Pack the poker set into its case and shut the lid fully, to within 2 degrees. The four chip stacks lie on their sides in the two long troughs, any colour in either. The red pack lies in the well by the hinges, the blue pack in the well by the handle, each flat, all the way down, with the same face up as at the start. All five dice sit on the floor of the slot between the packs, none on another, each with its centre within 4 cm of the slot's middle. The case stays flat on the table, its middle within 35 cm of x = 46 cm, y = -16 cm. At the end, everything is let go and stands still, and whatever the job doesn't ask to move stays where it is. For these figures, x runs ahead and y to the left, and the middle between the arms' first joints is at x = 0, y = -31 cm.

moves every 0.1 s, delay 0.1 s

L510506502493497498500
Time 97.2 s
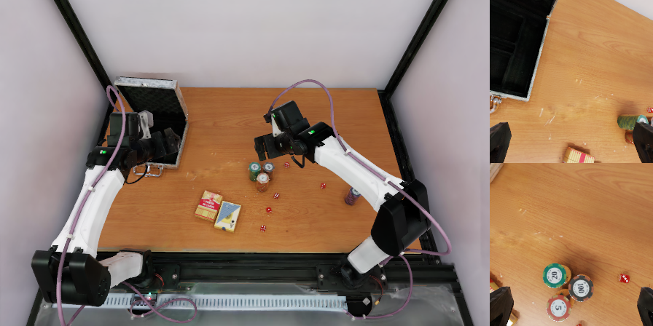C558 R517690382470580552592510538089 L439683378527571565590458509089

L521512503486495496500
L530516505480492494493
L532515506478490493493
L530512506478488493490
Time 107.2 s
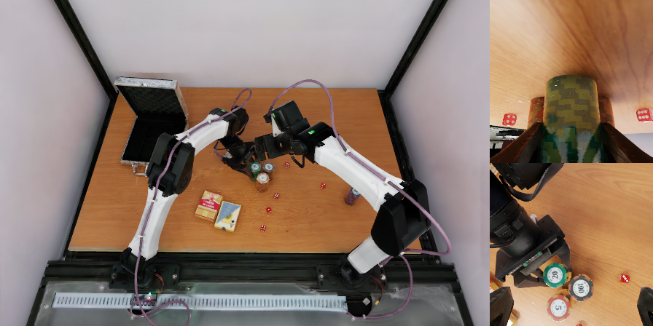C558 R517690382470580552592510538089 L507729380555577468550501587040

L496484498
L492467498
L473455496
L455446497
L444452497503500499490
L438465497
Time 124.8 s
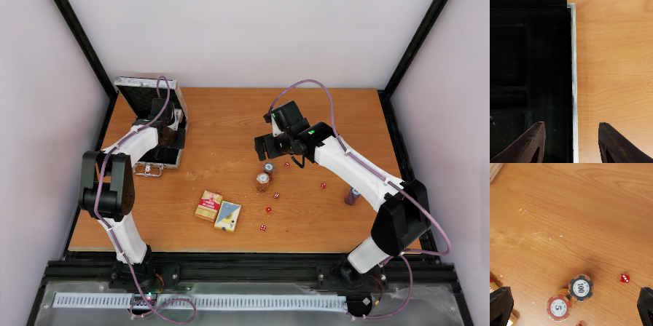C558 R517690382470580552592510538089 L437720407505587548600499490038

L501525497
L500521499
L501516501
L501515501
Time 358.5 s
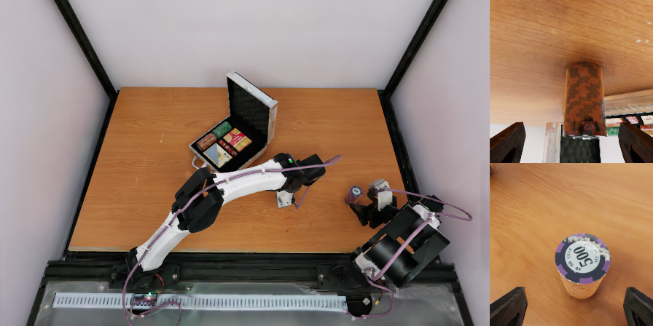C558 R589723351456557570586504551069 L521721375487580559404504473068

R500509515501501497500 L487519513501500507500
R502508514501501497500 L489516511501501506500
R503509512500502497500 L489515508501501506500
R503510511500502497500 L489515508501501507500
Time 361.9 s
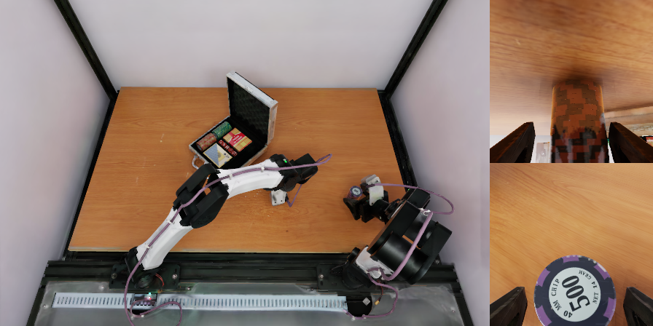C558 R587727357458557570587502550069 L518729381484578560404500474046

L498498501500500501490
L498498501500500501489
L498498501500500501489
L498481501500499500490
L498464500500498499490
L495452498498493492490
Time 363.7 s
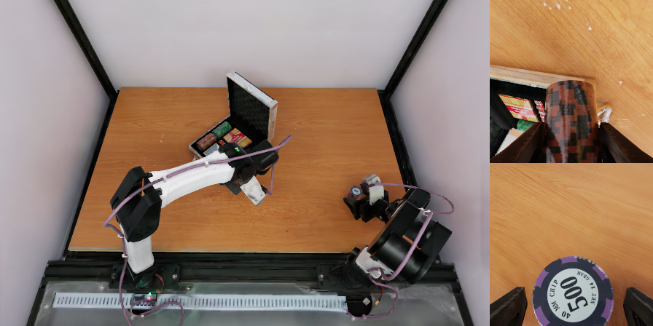C558 R587727358458557571586501550069 L490709364494591541433527431039

L480481481499479468490
L479483484498479469490
L478483487498479469490
L488482505498480469490
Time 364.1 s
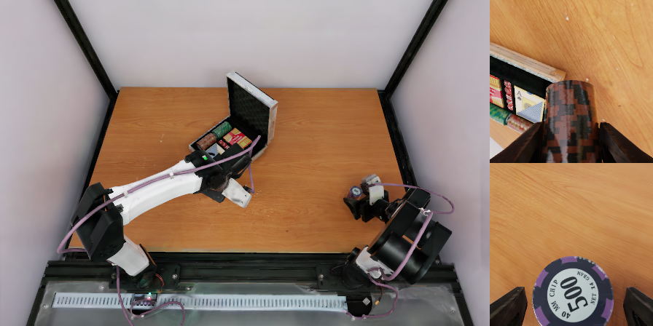C558 R587727358458557571586501550069 L478707357504592538455536418039

L498483521499480469490
L516484535499481469490
L528486540499482469490
L538487541499483469490
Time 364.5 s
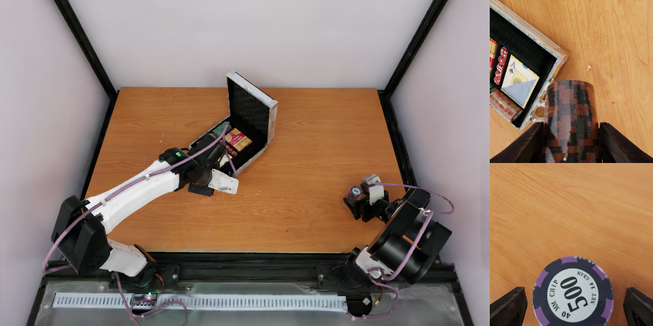C558 R587727358458557571586501550069 L471706362513592537482539410039

L544483544500483468490
L547476548502482467490
L547472549503481466490
L547472550503481466490
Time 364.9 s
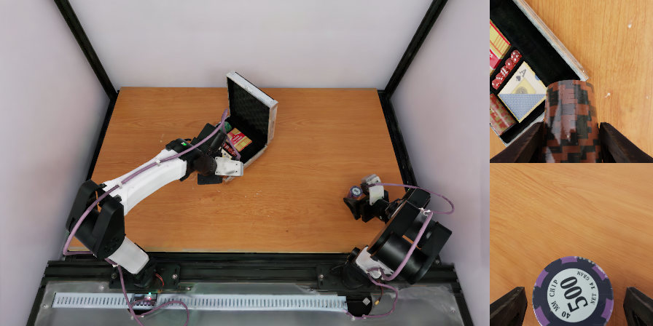C558 R587727358458557571586501550069 L477710371522591535506535406039

L546473549502481466490
L546473549502481466490
L546472550503481466490
L546472550504481466490
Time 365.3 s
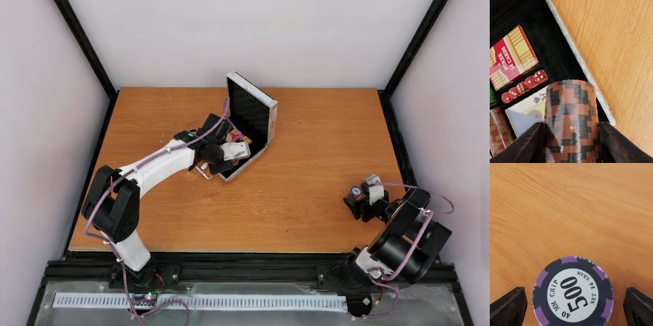C558 R587727358458557571586501550069 L484711383531587538531528409039

L546472550504481466490
L539469540505487471490
L537470538506488472490
L534469535507489473490
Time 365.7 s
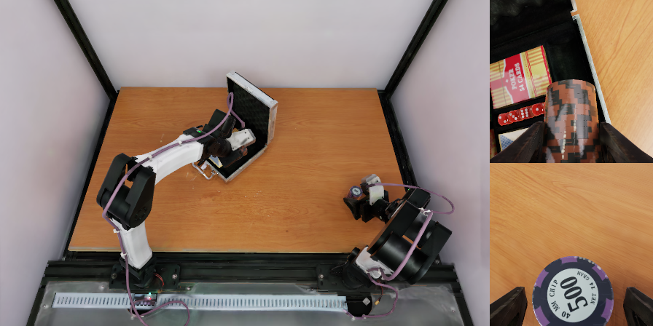C558 R587727358458557571586501550069 L490715392537583541552518416039

L534470536507490473490
L531469531507493476490
L528469527508494478490
L526468523509495479490
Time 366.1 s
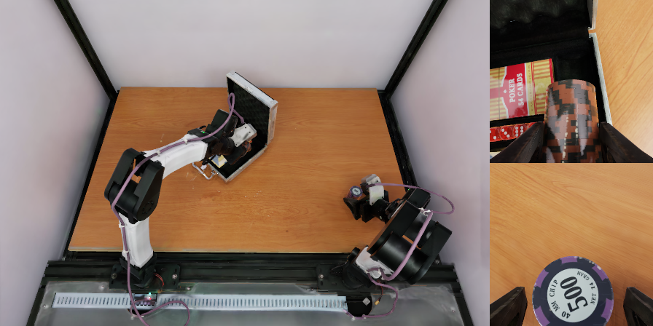C558 R587727358458557571586501550069 L493718397540580544563511423039

L526469521509496479490
L524473519508496480490
L522478516507497482490
L520482513506497483490
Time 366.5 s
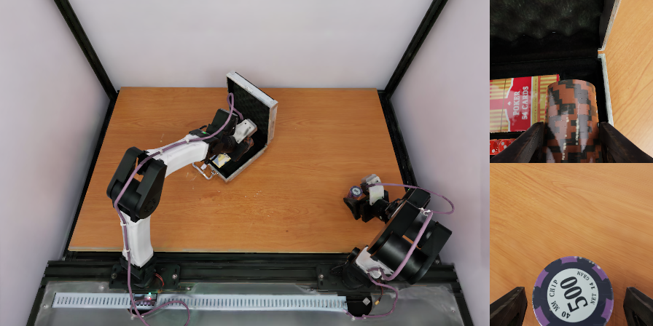C558 R587727358458557571586501550069 L496717401543576548569507428039

L520483512506498483490
L519481512507498484490
L519476512508500485490
L518473511508501486490
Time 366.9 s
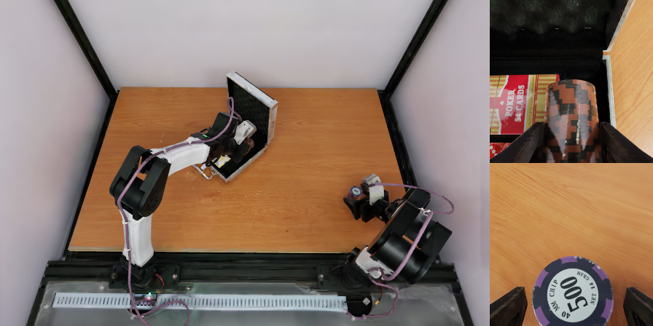C558 R587727358458557571586501550069 L496721402544575549572503431039

L518471510508502487490
L518471509508502488490
L517472508508503488490
L517472508508503489490
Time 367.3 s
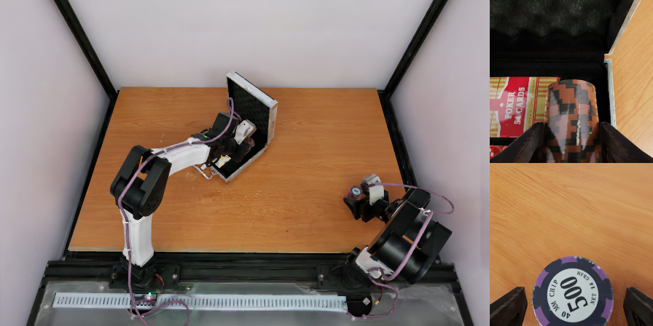C558 R587727358458557571586501550069 L497721402545574550573502432039

L517472508508503489490
L517472508508503489490
L517472508508503489490
L517472508508503489490
L517472508508503489490
L517472508508503489490
L516473508507502489490
L513476507507502491490
L510479506506501493490
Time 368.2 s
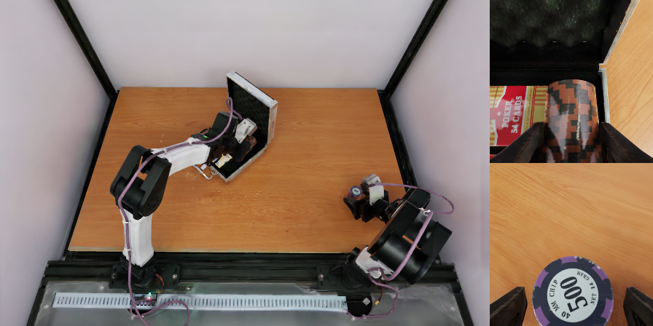C558 R587727358458557571586501550069 L499719403549571551572500431039

L508481505506501495490
L507483505505501495490
L506483505505501496490
L506483505505501496490
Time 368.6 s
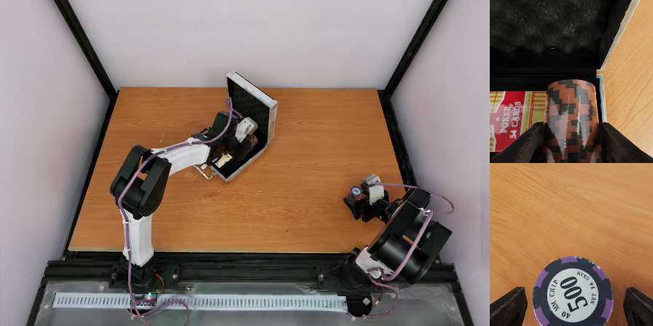C558 R587727358458557571586501550069 L499718403550570551572499431039

L505483505505500496490
L505483505505500496490
L506483505505500496490
L506483505505501496490
L505483505505501496490
L505483505505501496490
L506488505505500496490
L507492505505499496490
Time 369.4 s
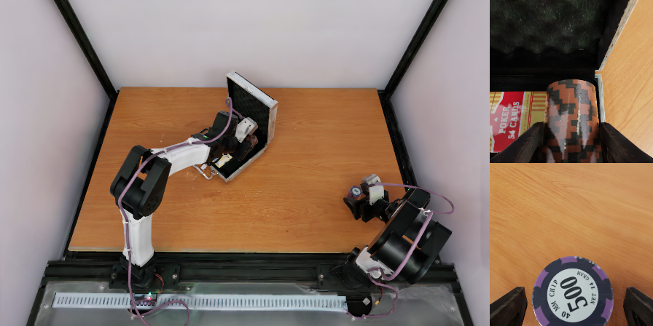C558 R587727358458557571586501550069 L500718403550570551572499431039

L507496505505499496490
L508500504505498497490
L507503505505498497490
L507506505505498498490
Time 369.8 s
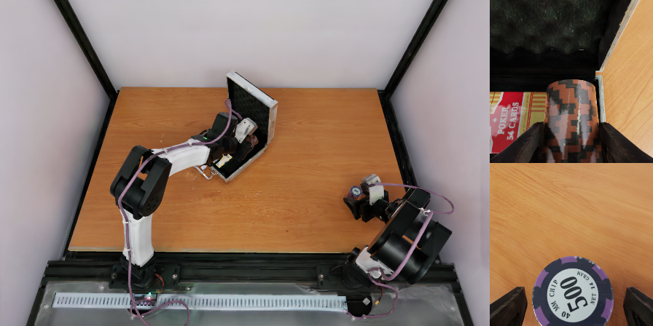C558 R587727358458557571586501550069 L500719403551569552573498431039

L507508505505499498490
L506509505504499499490
L507507505505499499490
L507506505505499498490
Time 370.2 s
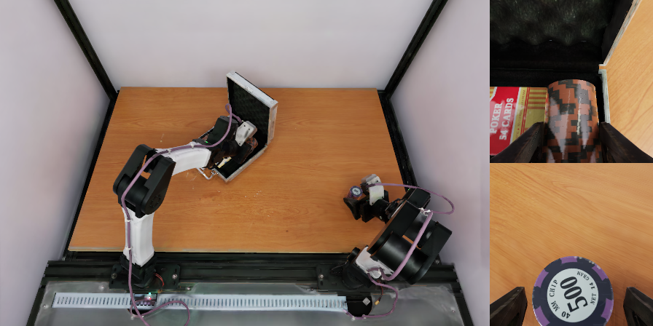C558 R587727358458557571586501550069 L500723403551569552573498432039

L506506505505499498490
L506505505505499498490
L506503505505499499490
L506502505505499499490
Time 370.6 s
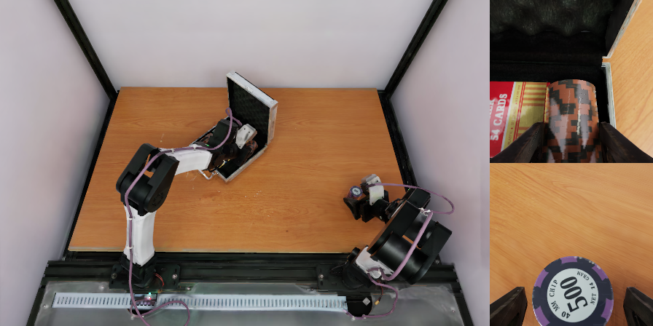C558 R587727358458557571586501550069 L500727403551568552573498432039

L506502505505500499490
L506504505504500499490
L505504504504499499490
L504503503503499500490
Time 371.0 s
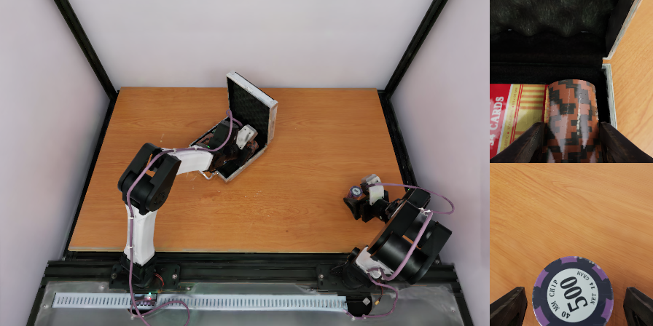C558 R587727358458557571586501550069 L501728404552567553573498432039

L502501503503499500490
L502500504503499500490
L502500504503499500490
L502500504503499500490
L502500504503499500490
L502499504503499500490
